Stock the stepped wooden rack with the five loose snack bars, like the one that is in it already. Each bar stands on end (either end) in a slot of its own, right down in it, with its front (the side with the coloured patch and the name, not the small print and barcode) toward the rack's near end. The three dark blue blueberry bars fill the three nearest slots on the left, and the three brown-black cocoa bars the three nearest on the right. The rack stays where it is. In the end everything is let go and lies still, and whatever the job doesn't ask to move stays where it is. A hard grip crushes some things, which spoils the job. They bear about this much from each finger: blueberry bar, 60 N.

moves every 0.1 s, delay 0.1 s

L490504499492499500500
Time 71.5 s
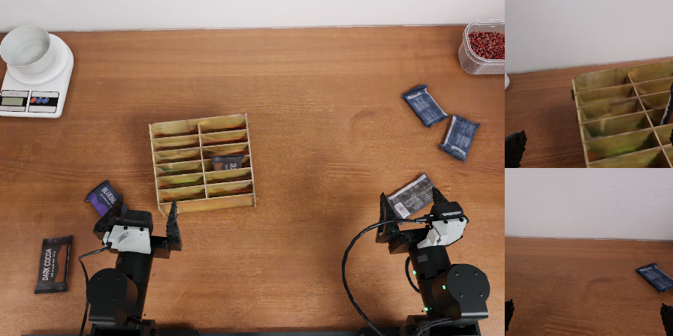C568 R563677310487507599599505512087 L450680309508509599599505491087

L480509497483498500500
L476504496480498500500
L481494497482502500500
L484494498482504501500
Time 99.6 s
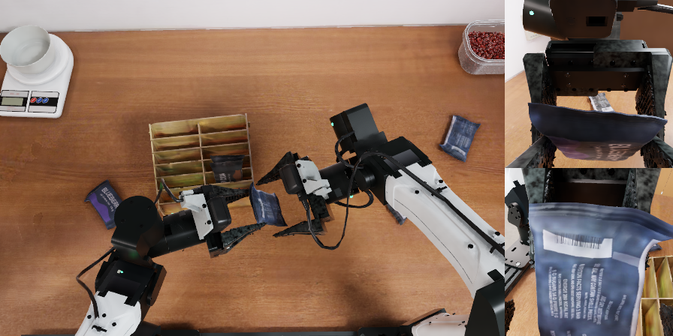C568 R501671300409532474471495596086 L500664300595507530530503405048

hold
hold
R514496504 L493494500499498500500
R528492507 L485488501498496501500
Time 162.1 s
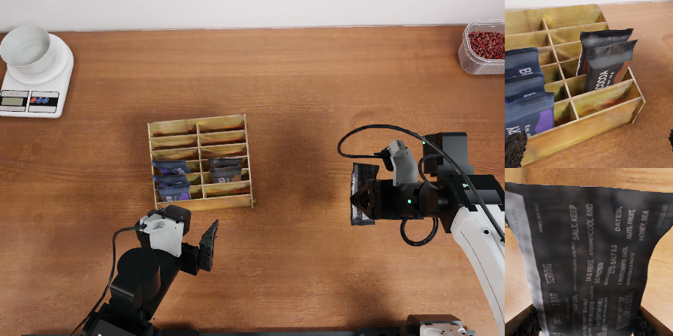C568 R545694311448581525585548520050 L471687304540537584592488462086

R469495486513474510490 L530487489503528495500
R470495486513474510490 L529487489502527495500
R470495486512473510490 L528485489503527494500
R471495485512473510490 L527482489504527494500
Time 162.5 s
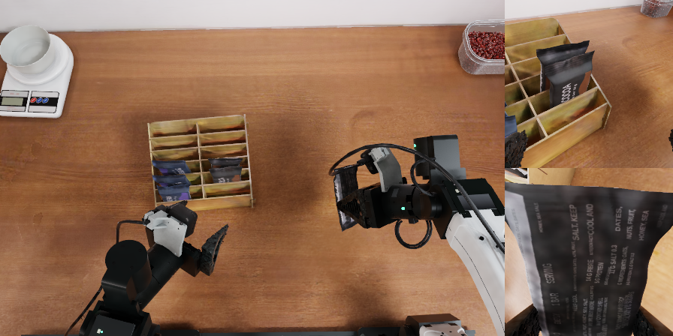C568 R537691309437574522574548547050 L477685303559532574581485443086

R471495485512473510490 L527481489504527493500
R472494486512474511490 L526479488504526493500
R472494488513474511490 L525477488505526493500
R472492489513474511490 L524476489505525493500
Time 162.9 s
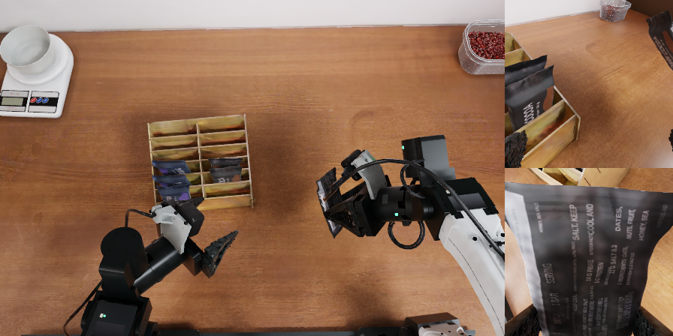C568 R530688305428567514556545570050 L483682301575526561565483426086

R471491489513474511490 L523477489505525493500
R471488491514474511490 L521478489505525493500
R472486492515474512490 L520478490504524493500
R473486493515474512490 L520478490504524494496
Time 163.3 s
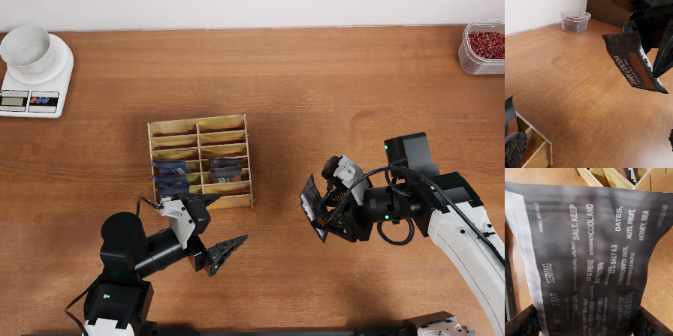C568 R522686302421561504533538586050 L489678300588519544547483413086

R473487491514474512490 L520478490505523494500
R473487490513475512490 L522479490505523494500
R473486490513475512490 L524481490504522494500
R474486490513475512490 L524486492502517495500
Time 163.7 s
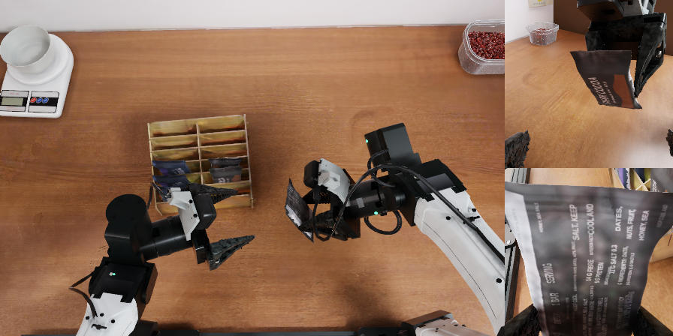C568 R515682300417556491508527596050 L495674299595512527529486405083

R475487491513476511490 L523490494501512496500
R482491493510482510490 L516492496499508498500
R489495496506489508490 L514495499497504499500
R494497497502494506490 L514494503
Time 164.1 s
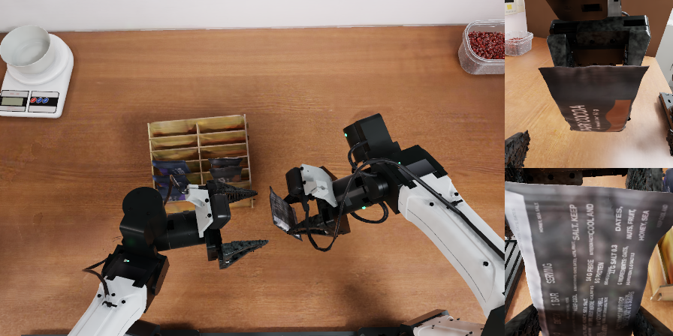C568 R509679298417553482488514598050 L501673298598510518519486403083

R495498497499496505490 L514494505
R495499497498497505490 L509495506
R495499498497497504490 L508494506
R497499498497498503490 L509494505
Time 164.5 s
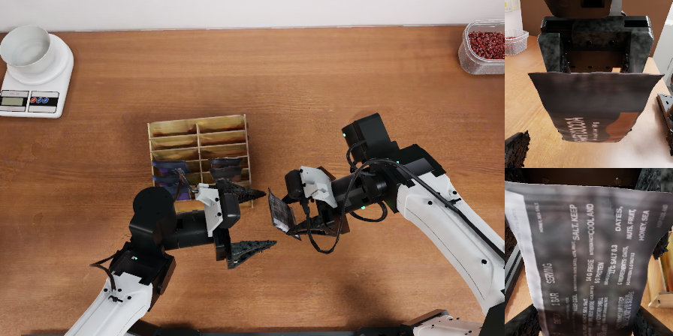C568 R509679298416551481486514598050 L504674298598510517519486403083

R498499499498499502490 L511494505
R499498499 L511494505
L510494505
L507494505
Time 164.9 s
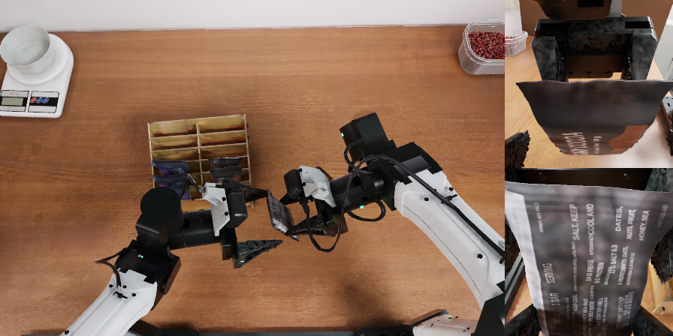C568 R508679298415549479484515598050 L507674298598511517519486403083

L504493505
L503493504
L503493503
L503493503
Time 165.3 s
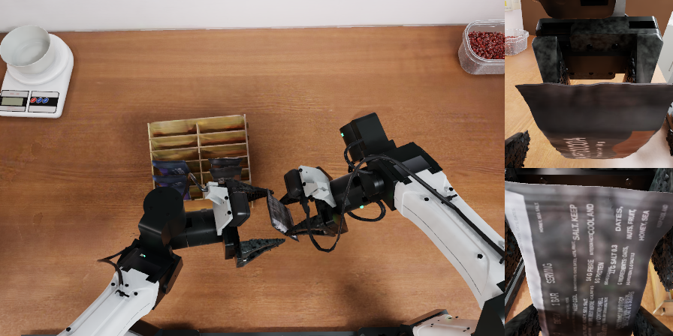C568 R508679298415549479484515598050 L507674299598510518519486403083

L503495502
L502497501
hold
hold
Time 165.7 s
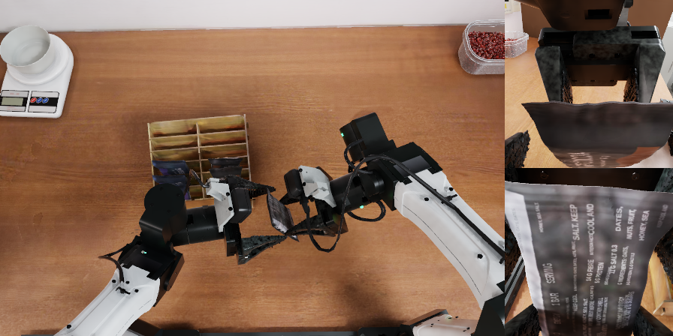C568 R508679298415549479484515598050 L508672300598510517519485403083

hold
hold
L500500499500501500460
L500500499500501500460
L500500499500501500479
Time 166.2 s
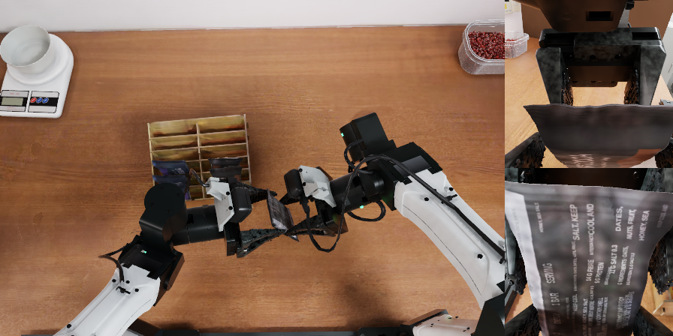C568 R508679298415549479484515598050 L508672299598510516518485403051

L499500501500500500490
L499500501500500500490
L500500501500500500490
R500501500500500500537
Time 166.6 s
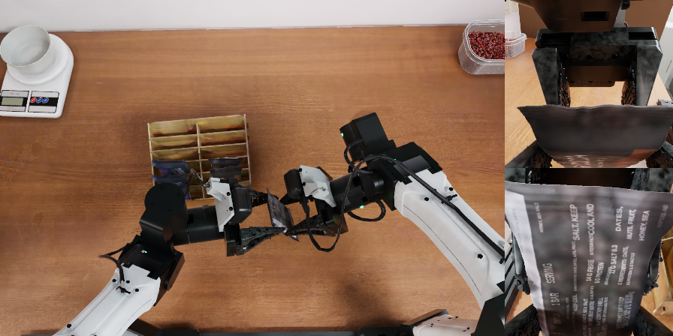C568 R508679298416549479484515598050 L508672299598510516518485403051

R500500500500500500537
R500500500500500500521
hold
hold
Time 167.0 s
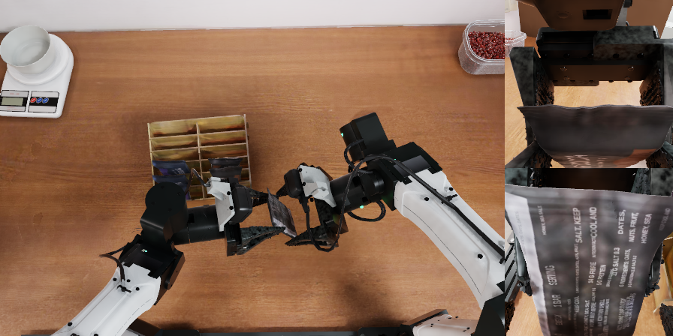C568 R508679298416549479484515598086 L508672299598510516518485403051

hold
R513493503 L493492500500498500490
R525486506 L487486500500495501490
R523486511504499502500 L487483500502496500490
R519479508508498504500 L489485505503491501490
R516472500507498503500 L490494509500487503490
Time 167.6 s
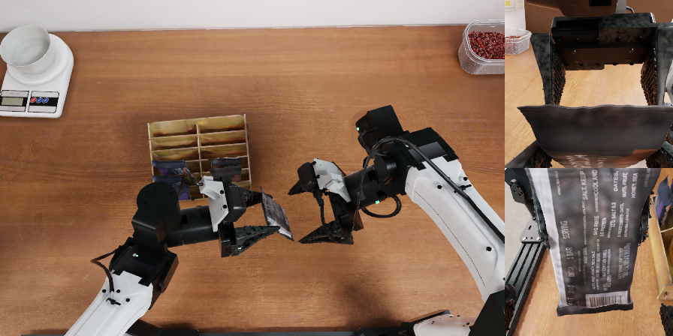C568 R515674297417550476485521597086 L505669299597512520522482404051

R514471499507499503500 L491498510500485504490
R509480502508499503500 L490497514500481505490
R505490502507499503500 L488498517499477506490
R503495502505500502500 L486497519499475506490
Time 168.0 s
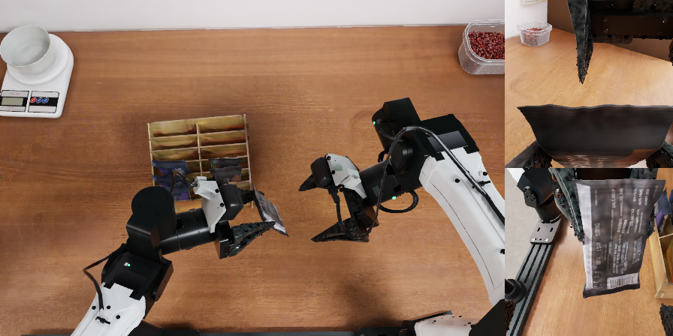C568 R518667297416550477483517597086 L502670301592519534537481409051

R503497502503500502500 L485496522499473506490
R502497502503501502500 L484498523498472506490
R502497502503501502500 L483498523497471507490
R502497501 L481498523497470507490
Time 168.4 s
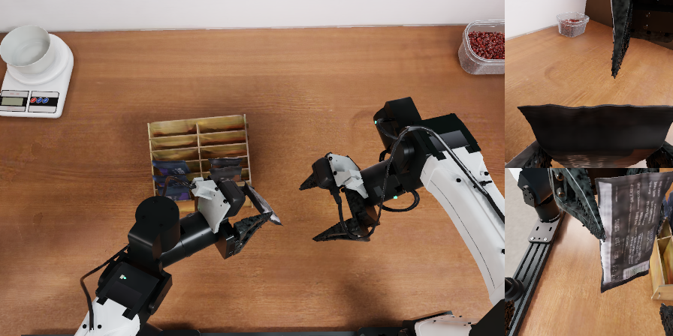C568 R518667297416549477483516597086 L500670305580527553558482421051

R501498500 L480496523498469506490
L478496523499469506490
L477496523498468506490
L476496522498468506490
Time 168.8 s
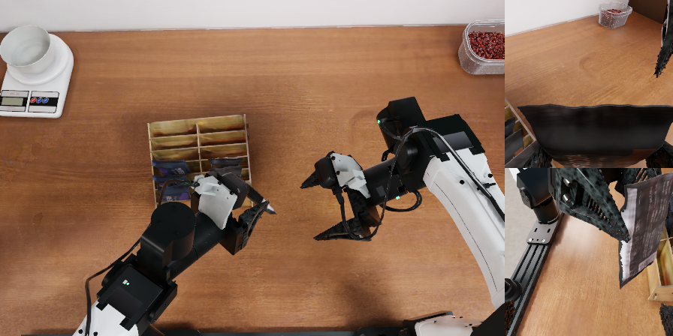C568 R518666297415549478483514598086 L496670309563535569577485438051

L476497522497468506490
L475498522497468506490
L475499521497468506490
L475499519498468506490
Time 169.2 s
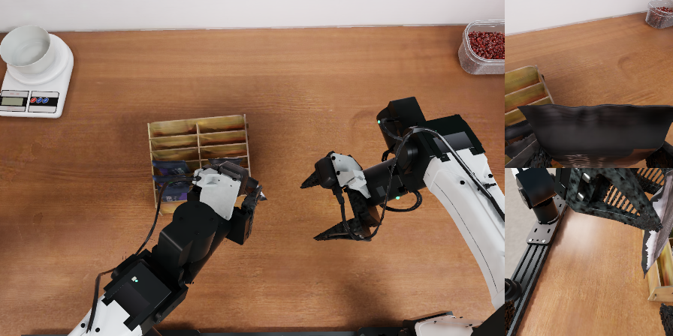C568 R518666297415549478483514598086 L493669313543542580590489457051

L474497518499469506490
L474495518499469506490
L475495517499469506490
L478499515500471505490
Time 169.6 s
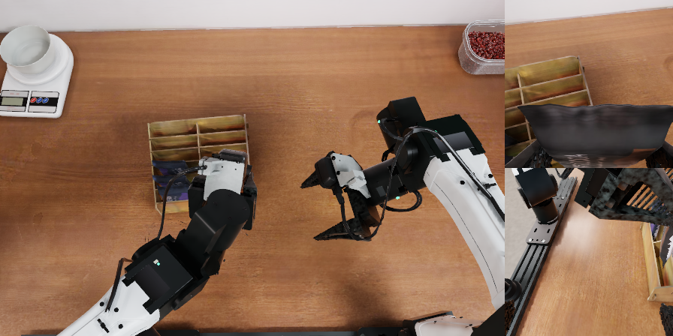C568 R518666297415549479483514598086 L488671319513551585599498486051

L479503513502473504490
L482508509503480502490
L486511506503486501490
L489507503503492501490
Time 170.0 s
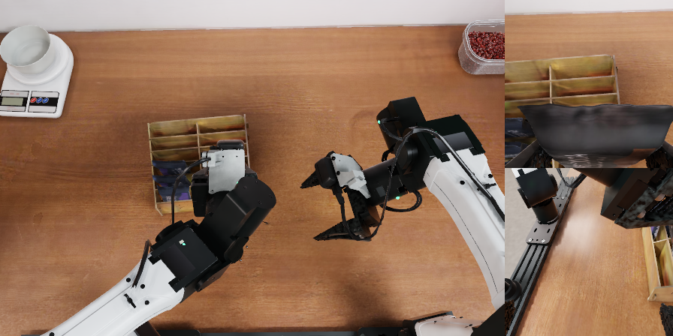C568 R518666297415549478483514598086 L485672322496551586600500504051

L490512501502494502490
L490518500500495504490
L489522499499496505490
L489520498499496505490
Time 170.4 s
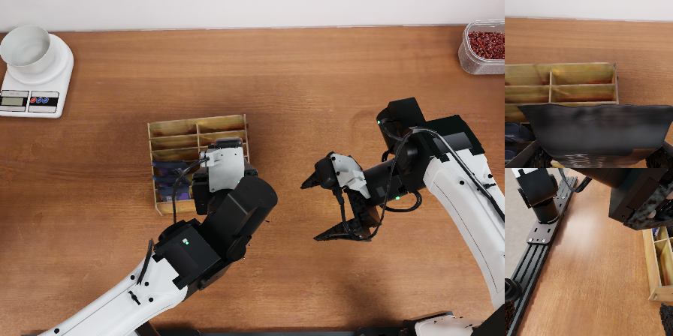C568 R518666297415549478483514598086 L485673323496550587600498506051

L490519497499496504490
L490519498499497504490
L490521498499497504490
L490522498499497505490
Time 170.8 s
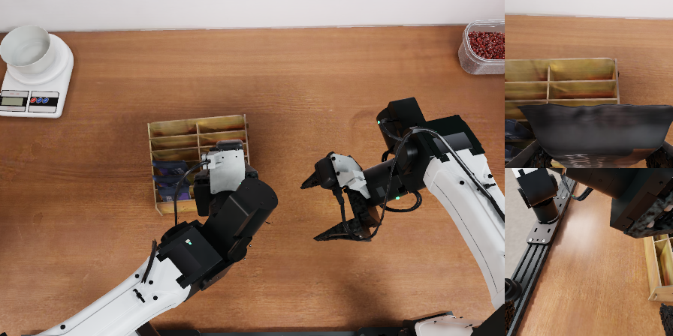C568 R518666297415549478483514598086 L485675323496549587600497506051

L490519497498497505490
L489517497498497505490
L489513497499497505490
L489513497499497505490
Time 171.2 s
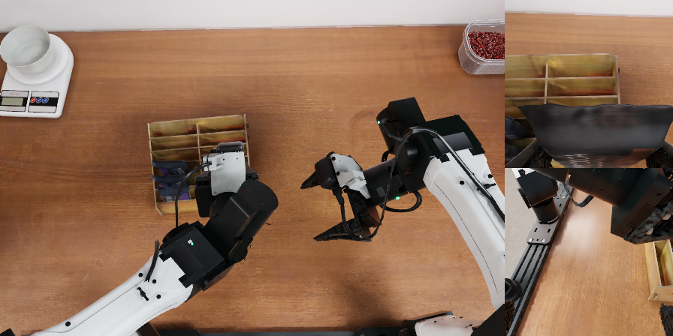C568 R518666297415549478483514598086 L485677323496549587600498506051

L490513497499497505490
L490512497499497505490
L491509498499497504490
L494505499500498502490
L496503500
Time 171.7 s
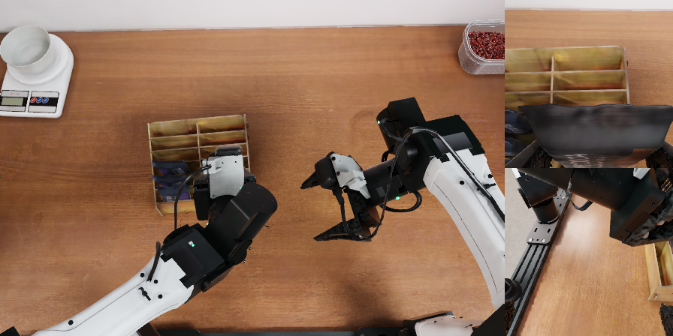C568 R518666297415549478483514598086 L484680323493550586600501508051

L497502500
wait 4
L500504499499500501490
L499508499498500502490
L499512499497500503490
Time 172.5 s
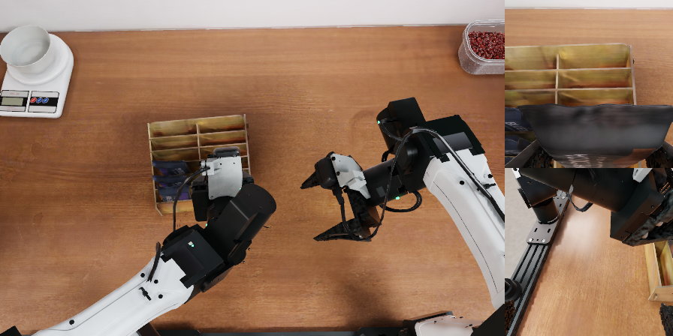C568 R518666297415549478483514598086 L482681323491550586600502509051

L499514498497500503490
L500515499497500503490
L501516500497500504490
L502516501496500504490
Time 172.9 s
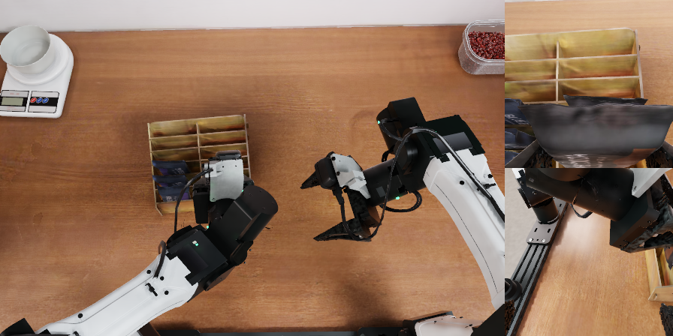C568 R518666297415549478483514598086 L482686322489553584599507509051

L502516501496500504490
L502517500498500501490
L501519500500500499490
L499521498502500498490
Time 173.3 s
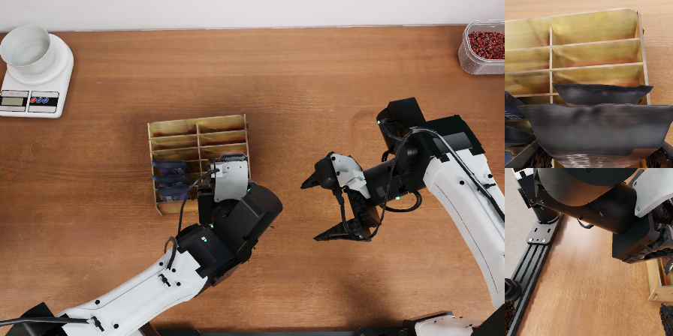C568 R518666297415549478483514598086 L483691323488554583599508509051

L498521497502500498490
L498518497501500498490
L499511498
L500509498501500499490
